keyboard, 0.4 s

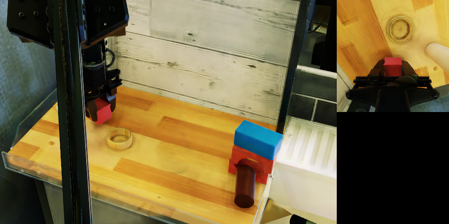R -116 506 624, 0 100 -1, -68 -1 -73, 29. Camera 534, 0 64 77, 100 0 0

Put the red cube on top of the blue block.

> d30 r25 s19 e13 x29
